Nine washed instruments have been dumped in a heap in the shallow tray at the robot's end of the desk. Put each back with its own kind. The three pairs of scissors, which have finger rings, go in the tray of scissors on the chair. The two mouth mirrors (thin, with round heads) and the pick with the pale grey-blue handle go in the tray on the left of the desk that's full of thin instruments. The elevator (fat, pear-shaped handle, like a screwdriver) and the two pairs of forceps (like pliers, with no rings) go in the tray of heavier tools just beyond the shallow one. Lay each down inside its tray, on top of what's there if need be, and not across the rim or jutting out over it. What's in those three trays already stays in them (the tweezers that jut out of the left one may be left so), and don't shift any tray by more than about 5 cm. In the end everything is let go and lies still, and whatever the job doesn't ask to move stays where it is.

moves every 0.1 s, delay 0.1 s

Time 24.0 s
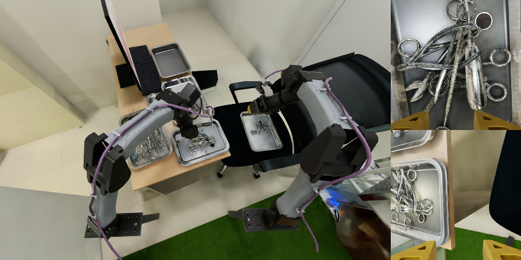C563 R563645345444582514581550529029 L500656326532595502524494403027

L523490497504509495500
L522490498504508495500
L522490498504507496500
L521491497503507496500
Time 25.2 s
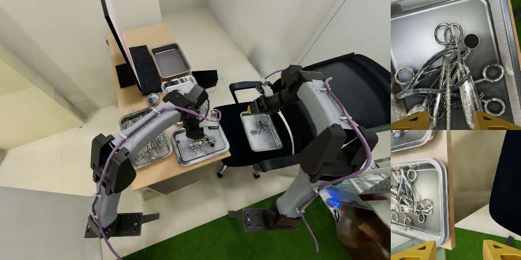C563 R563645345444582514581550529029 L507654325535594502511498401027

L505496498
L502499499
hold
hold
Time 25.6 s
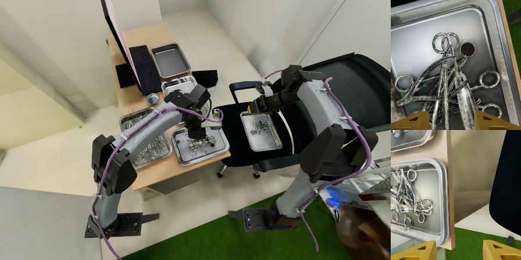C563 R563645345444582514581550529029 L509653324537593502510498400027

hold
L505510501
L510521502
L509521501
L507528501
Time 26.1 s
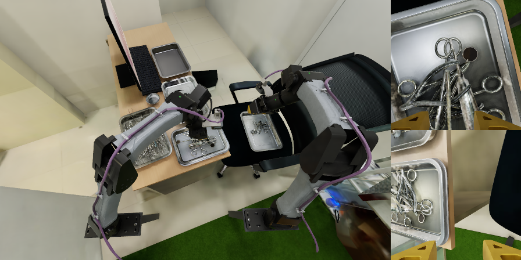C563 R563645345444582514581550529029 L511655325538592503509500400027

L504529501
L503529502
L502526501
L502523500
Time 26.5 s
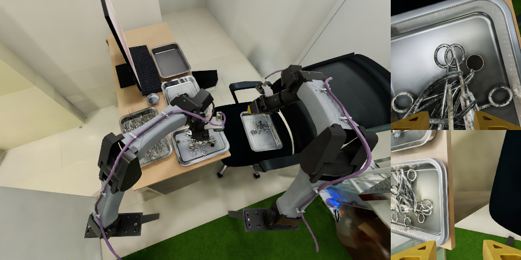C563 R563645345444582514581550529029 L513662326538592503508500400027

L501520500
L500520499
L499520498498498502500
L498518497498498502500
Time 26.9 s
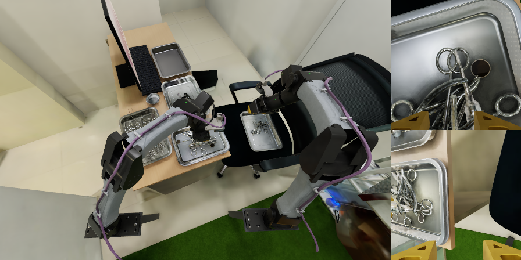C563 R563645345444582514581550529029 L514664327539592503508500400027

L498518498498498502500
L498518498498498502500
L498518498498498502500
L497516497497498502500
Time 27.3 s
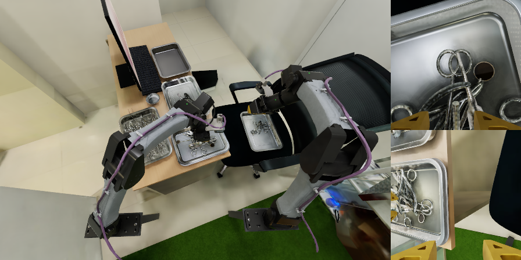C563 R563645345444582514581550529029 L515666328539592504508501400027

L497514496497498502500
L497512496497498502500
L497510496498498502500
L497510496498498502500
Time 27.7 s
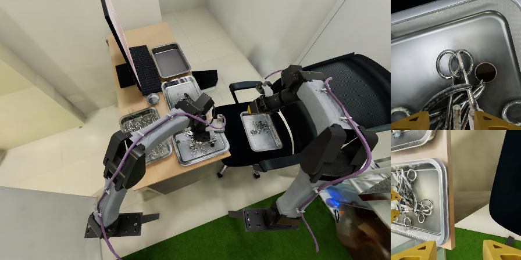C563 R563645345444582514581550529029 L515667328539592503508500400027

L497510496498498502500
L497509496498498502500
L498506498
L498503499
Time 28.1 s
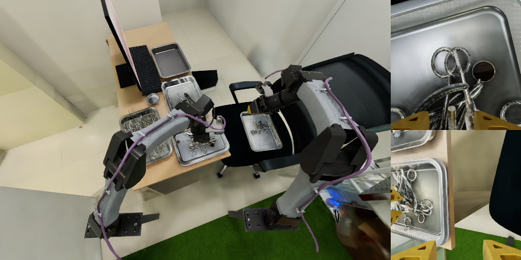C563 R563645345444582514581550529029 L514669327538592502509499400027

L499502500
hold
hold
hold
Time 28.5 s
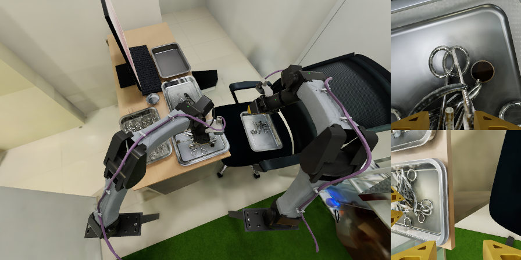C563 R563645345444582514581550529029 L514670326538593502510498400027

L499500501500500501495
L499500501500500501495
L499500501500500501494
L499499501501500501494
L499497501501500500494
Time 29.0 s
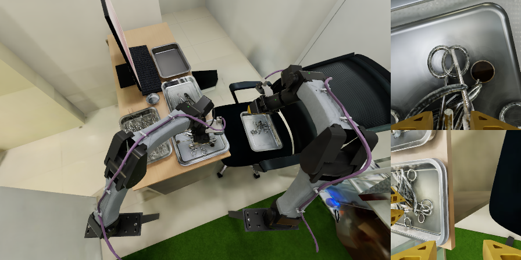C563 R563645345444582514581550529029 L514671326537593502510498400021

L499497501501500500494
L500497501501500500494
L500497501500500500494
L500497501500500500495
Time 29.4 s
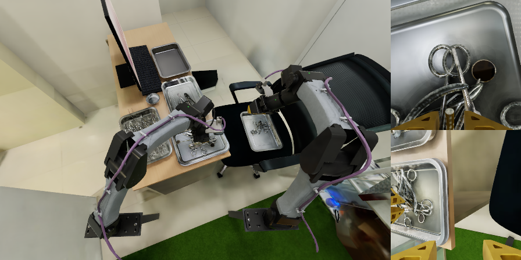C563 R563645345444582514581550529029 L514671327537593502510498400011

L500497501500500500495
L500497501500500500495
L500497501500500500495
hold
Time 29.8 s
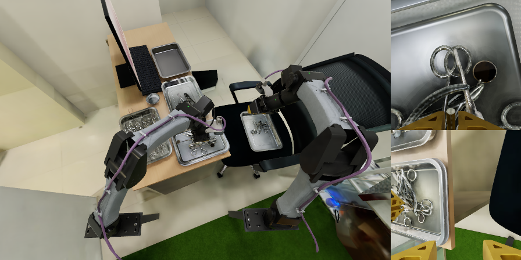C563 R563645345444582514581550529029 L514670327537593502510499400005

hold
L499496499500500500507
L498491498
L498482498
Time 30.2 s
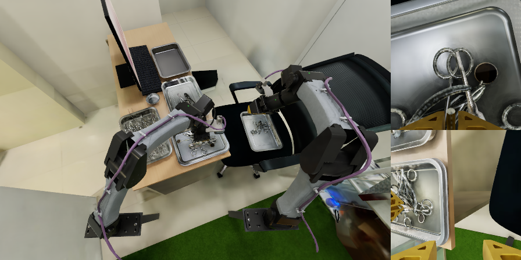C563 R563645345444582514581550529029 L515669327538593503510499400005

L497474499
L494463499
L490457497
L483449496
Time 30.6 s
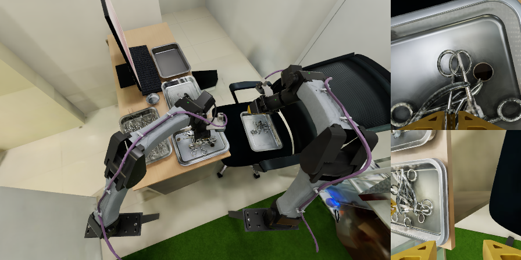C563 R563645345444582514581550529029 L515663328538593503510499400005

L478442494
L476441494
L474442494
L479453494
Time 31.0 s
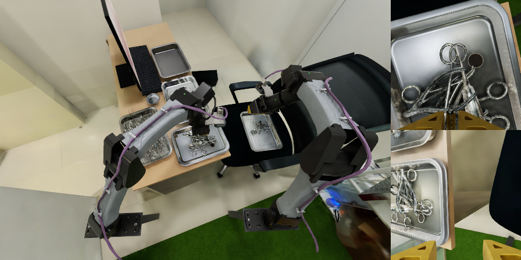C563 R563645345444582514581550529029 L512653327536593502510498401005

L485465493
L490475493
L492478495
L494478497502501497500
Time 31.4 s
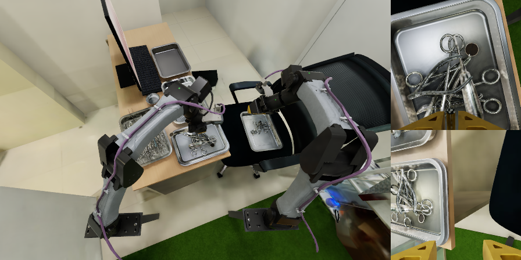C563 R563645345444582514581550529029 L509648326535594501510497401005

L495478498502501497500
L496479499503501497500
L497483500502501497500
L499490499
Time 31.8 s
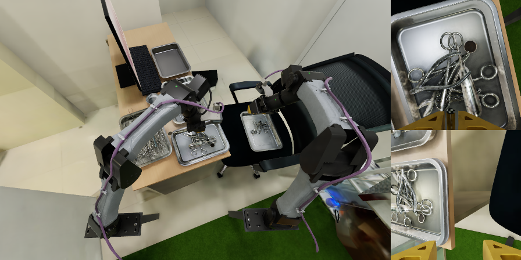C563 R563645345444582514581550529029 L508643326536593503510499400005

L501498499
L502504499
L502505499
L502504500
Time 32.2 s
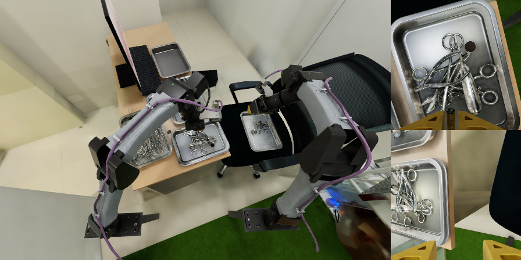C563 R563645345444582514581550529029 L507641326538593503509499400005

L501504500
L501504500
L501505500
L501505500
L501505500
L501504500
L501505500
L501504500
L501504501
L501504501
L501504500
L501504500
L489508504497493502500
L477512508495487504500
L467515511492481505500
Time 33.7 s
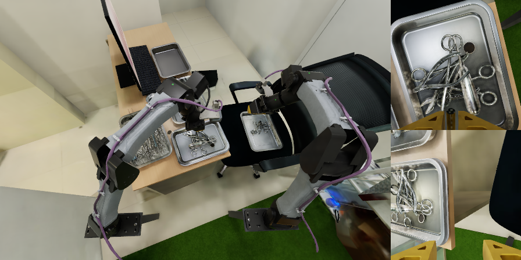C563 R563645345444582514581550529029 L506643326537593501511497401005

L462512514492476506500
L464506514494474506500
L466504511494473507500
L467503510495473508500
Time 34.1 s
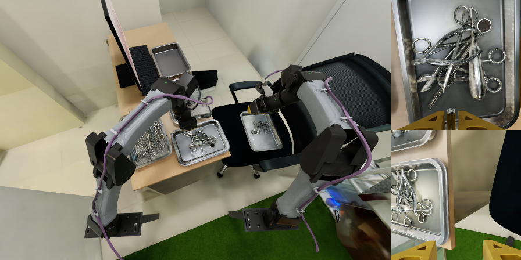C563 R563645345444582514581550529029 L496648330532595499533488406005

L466502510496472508500
L464503509495471509500
L463504507495471510500
L464501507496471510500
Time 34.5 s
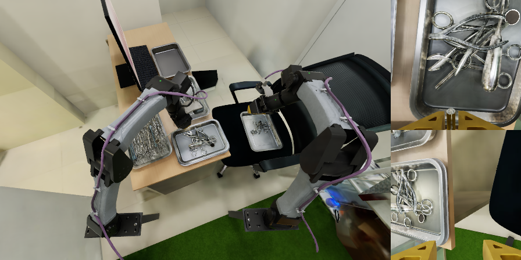C563 R563645345444582514581550529029 L490650333528596501553485416005

L463503505495471510500
L463504504495471510500
L462504504495470511500
L463504504496470511500
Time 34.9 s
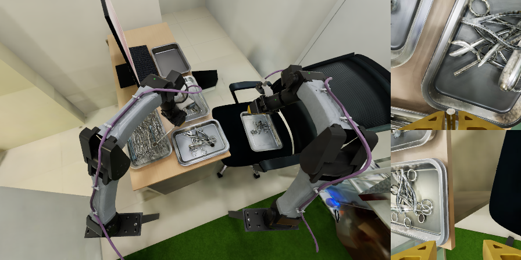C563 R563645345444582514581550529029 L481652336521598503575486436005

L463505504496470511500
R489503495500500498494 L463506503496470511500
R477506490501499496494 L462507503496470511500
R465508485502498493500 L464508502496473511500
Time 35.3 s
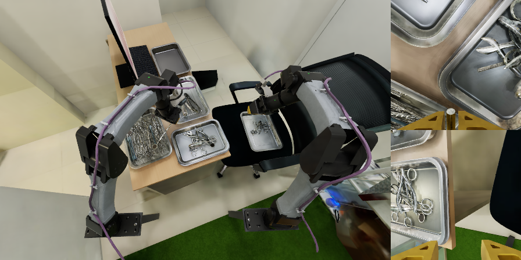C563 R561647343445583511581551528023 L474654339515599504590488458005

R461504487506498491500 L466508501496475511500
R463501491509500490500 L469508500496478510500
R478499499508502492500 L474508498497483509500
R479501501508503492500 L474510498497484509500
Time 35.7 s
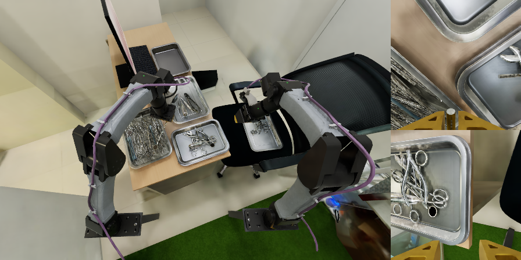C563 R548649336450586508583546533023 L469654340511599505596491475005

R476503500508502490500 L473511499497483510500
R470506494507501489500 L471510501497481510500
R475501497507501491500 L474509501498484509500
R477501498508502491500 L473511501498484509500
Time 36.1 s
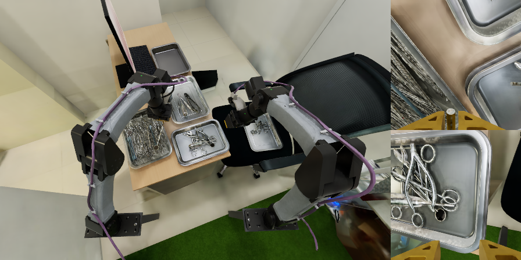C563 R538652332457590508585538537023 L465655341507600505599493489005

R476502498508502490500 L472512501498483510500
R472504495508502489500 L470514502498481510500
R464504492508500489500 L468515504498480510500
R465505492508501489500 L467517504498479510500
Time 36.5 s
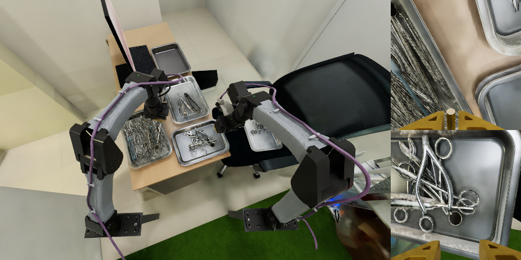C563 R526654326466593509587528541023 L459657342503600505600497505005

R467506494508503489500 L467518504499479510500
R479505501507504492500 L474515503499484509500
R479507502506504493500 L472518505501483509500
R478509504506504493500 L470519508502482510500
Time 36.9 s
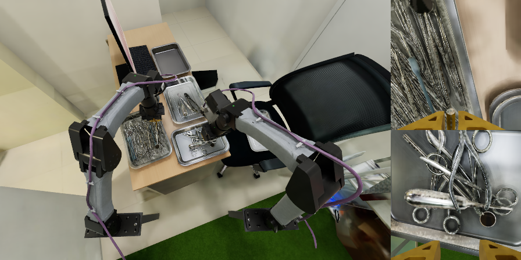C563 R516655321472595511587520545023 L454660343499600503598500519005

R476510505506504493500 L469520509502482510500
R480506507506503496500 L470521510503485509500
R489501512506504498500 L474522509502489508500
R497498517506504499500 L478522506502492507500
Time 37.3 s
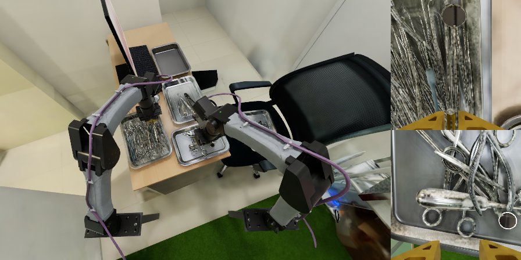C563 R510658317478597512588515545023 L448665344495600502594504533005

R498498517506503499500 L480518507502494507500
R497498516505503500500 L482516506502495506500
R497499515505503500500 L484511506502495506500
R497499513504502500500 L485513504501496506500
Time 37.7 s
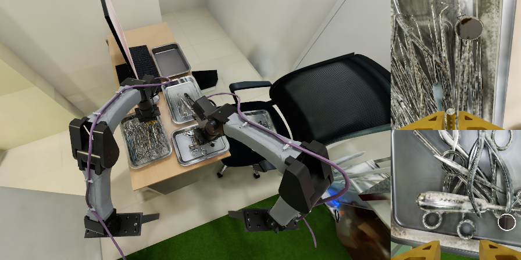C563 R510658319478597514589514544023 L446668345494600503593504536005

R499500509503502500500 L486514502501496506500
R500501505 L486516501501497506500
R501500503 L485517501500497506500
L486512503501497506517
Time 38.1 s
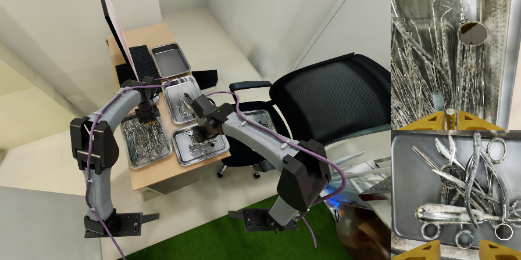C563 R509658321478596517589512543023 L446670345494600503593504536005

L486509503501497506517
L487508502501497506510
L487508501501497506500
L487508501501497506500
